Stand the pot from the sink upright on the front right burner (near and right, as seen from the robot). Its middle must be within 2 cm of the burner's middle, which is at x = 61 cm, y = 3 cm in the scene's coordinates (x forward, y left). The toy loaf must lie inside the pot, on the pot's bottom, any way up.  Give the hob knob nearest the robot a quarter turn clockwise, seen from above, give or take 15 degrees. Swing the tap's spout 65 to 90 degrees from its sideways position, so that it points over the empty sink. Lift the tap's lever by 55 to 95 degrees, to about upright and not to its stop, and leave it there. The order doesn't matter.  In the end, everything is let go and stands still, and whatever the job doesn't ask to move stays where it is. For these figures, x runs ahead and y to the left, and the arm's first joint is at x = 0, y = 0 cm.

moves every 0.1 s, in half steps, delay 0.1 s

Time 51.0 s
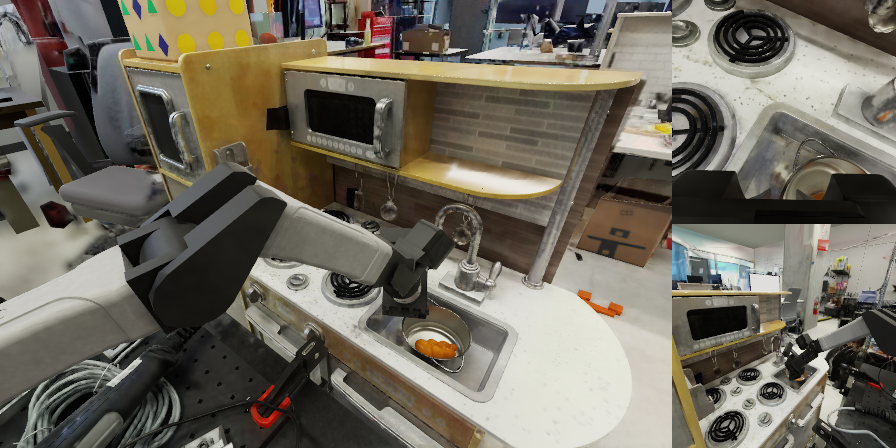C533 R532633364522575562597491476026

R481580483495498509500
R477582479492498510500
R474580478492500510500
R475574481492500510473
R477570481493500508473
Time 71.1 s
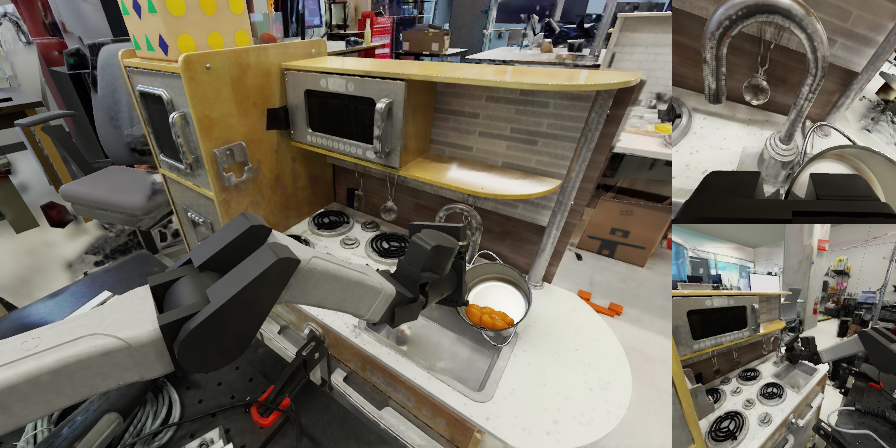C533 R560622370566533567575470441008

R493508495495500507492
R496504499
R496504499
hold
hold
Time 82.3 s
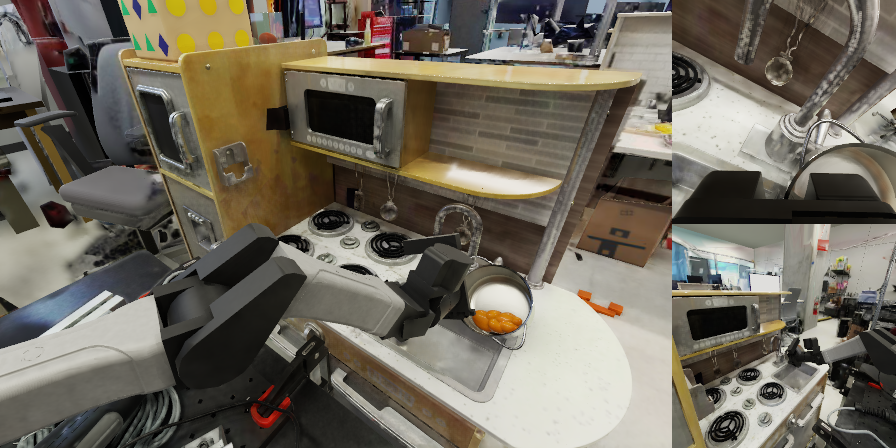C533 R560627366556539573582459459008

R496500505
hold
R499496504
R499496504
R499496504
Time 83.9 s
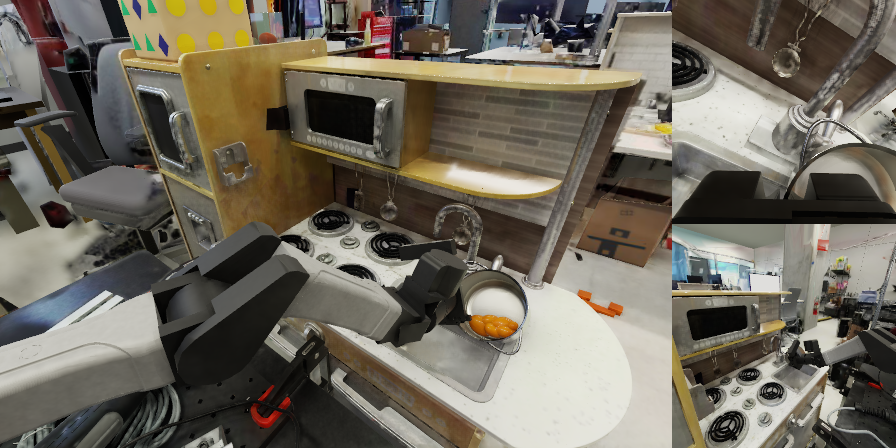C533 R558629365556541572582459460008

R487462502497510509492
R489456501497512509492
R500450500498512506492
R508444501501510503492
R515440505503508499492
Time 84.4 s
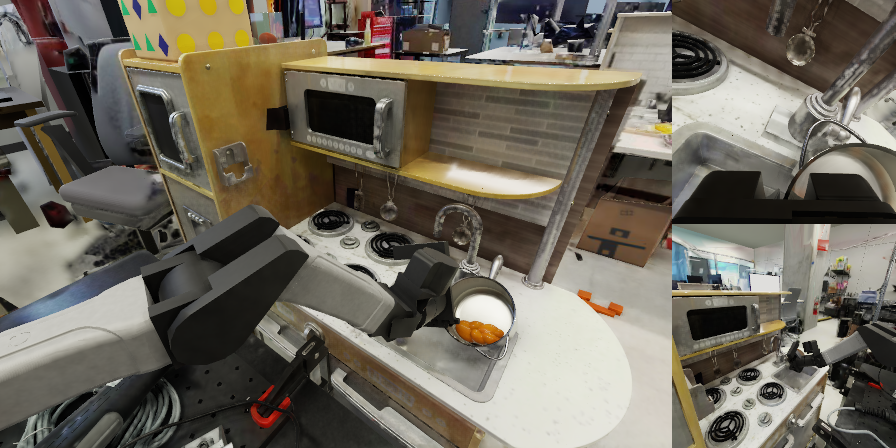C533 R553632364554548569584463460008

R515440505503508497492
R514440507503508497492
R517440506503508497492
R521438507505506493492
R524436510506504489492
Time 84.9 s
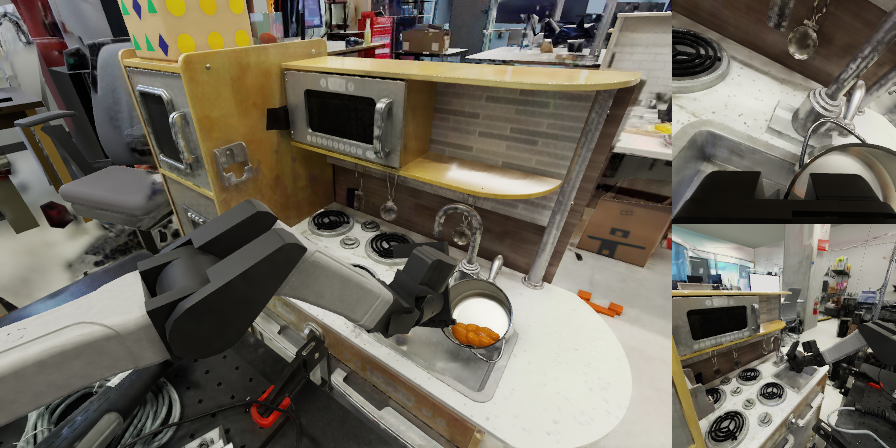C533 R551633364553552567585466459008

R528434512507502486492
R533432514508500484492
R535434516508500482492
R530442517510498484492
R524454517509496486492
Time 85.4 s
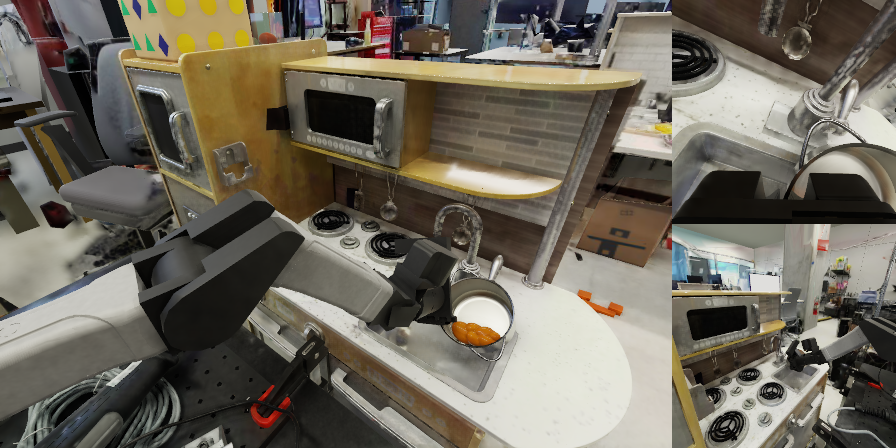C533 R551631363554553565584466457008

R518466515508496488492
R515474512505496491492
R511480510505498493492
R507484509504496495492
R504492508
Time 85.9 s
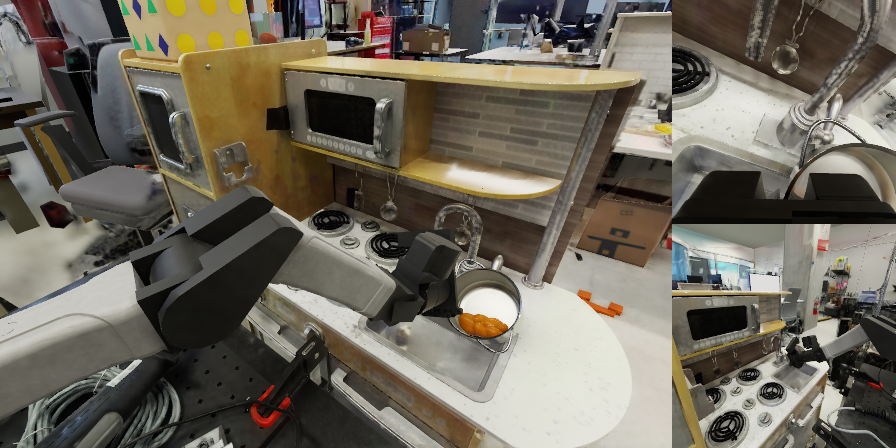C533 R554626364557548566582464456008

R499500504
R497504503
R496506501
R496508499
R496508499
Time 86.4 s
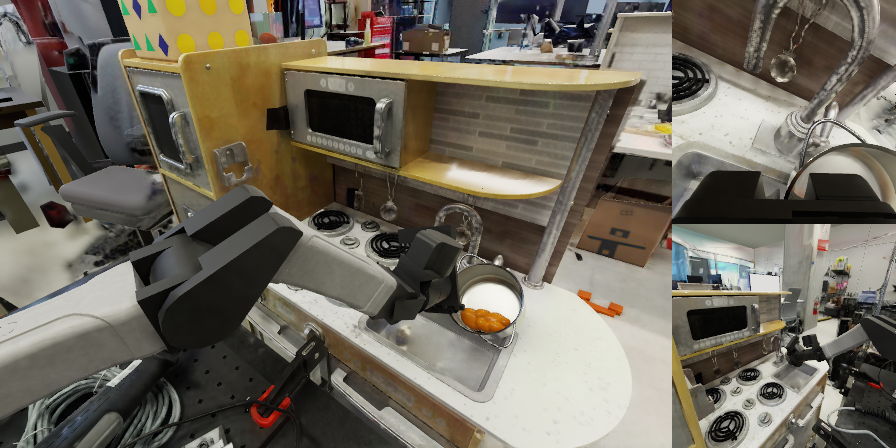C533 R555624365557547568582463456008

R497508497
R497508497
R497508497
R497508497
R497508497
R498510493494496506492
R500512487489490509492
R502514488488488511492
R497526484487488512492
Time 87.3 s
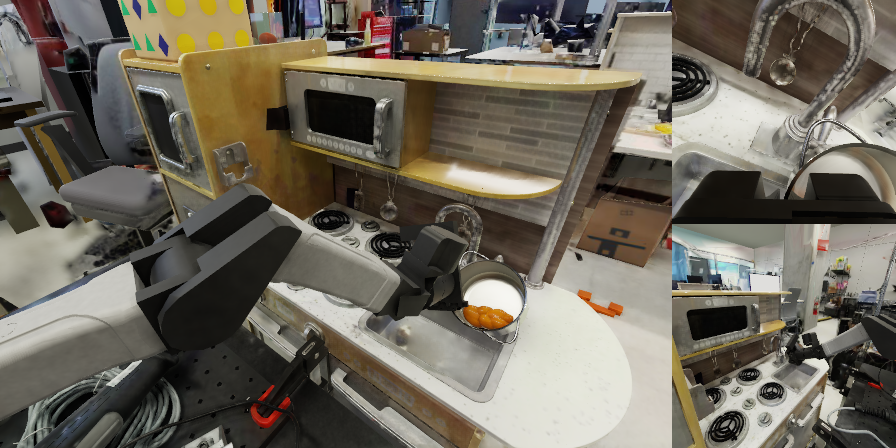C533 R556622366555547569583462459008

R484550486486492516492
R469578487485494520492
R462596489486496523492
R457608489486496523492
R457614489486498523492
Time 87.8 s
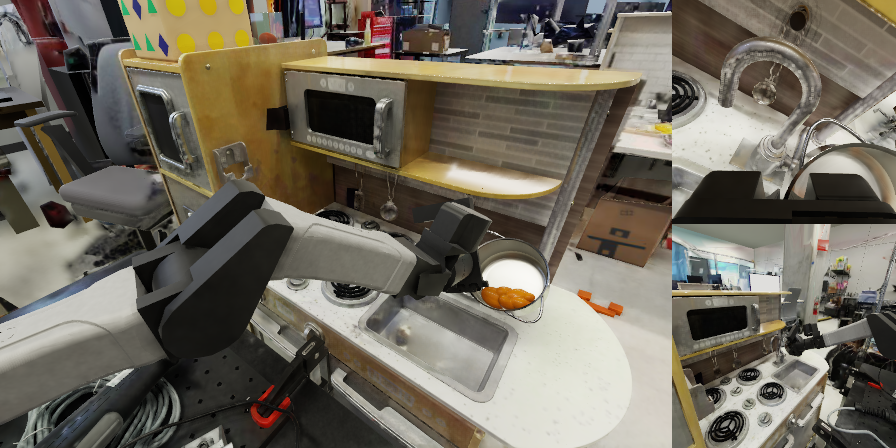C533 R561612366554545571583460462008

R457612489486498521492
R460604493489498519492
R462596493490498518492
R466590495490498516492
R466588495490498516492
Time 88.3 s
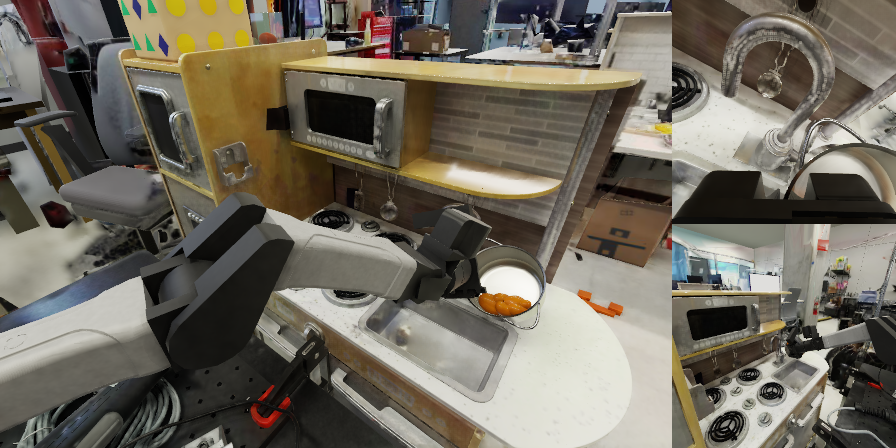C533 R561616366553548570584461463007

R464590494490498516492
R463594491490498518492
R461598491490498518492
R459598490490498518492
R460594486490498518492
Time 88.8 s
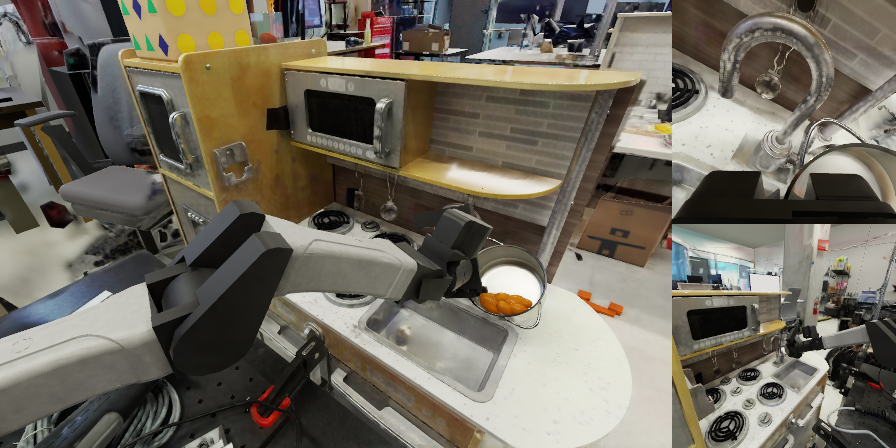C533 R561617366553548570584461463007

R466580488491500514492
R468574489492500512492
R468576489492500512492
R469576487492500512492
R472572490494500511492
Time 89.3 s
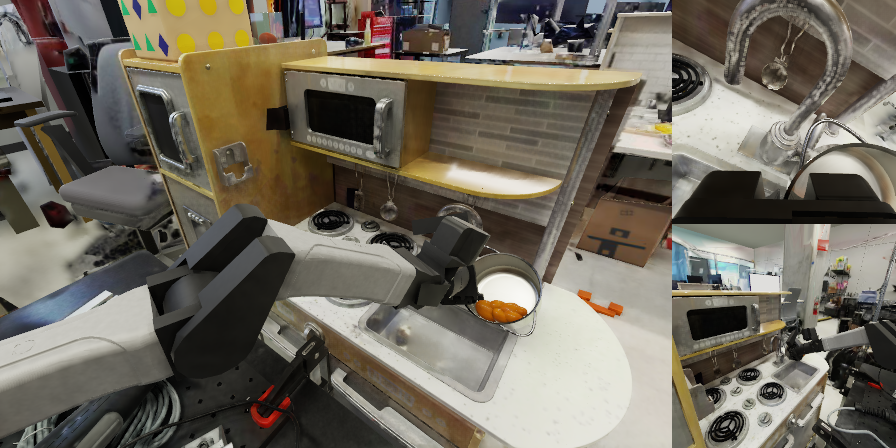C533 R560620365552550569585462463007

R472572490494500511492
R472572490494500511492
R472572490494500511492
R472574490494500511492
R474568491494500511492
R477554492495500509492
R488526498
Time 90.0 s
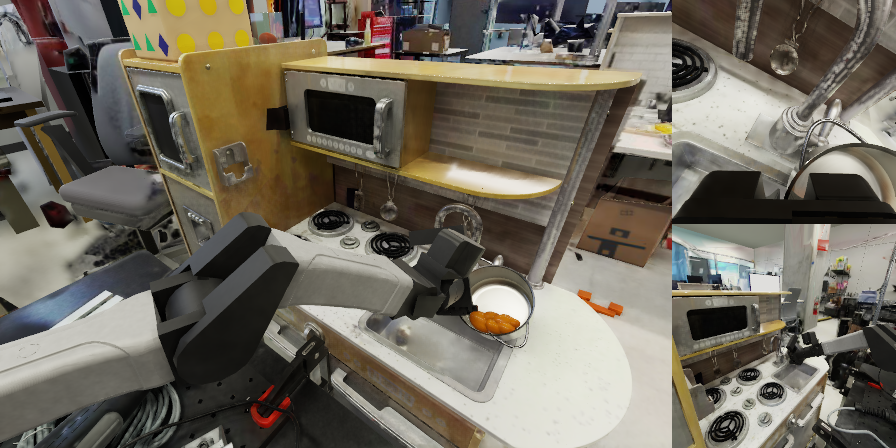C533 R557628364550553568586464464008

R499498504
R497498503
R497498503
R497498503
R497498503
R497498503
hold
R497498503
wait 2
R496490501
R492484499
R488474498
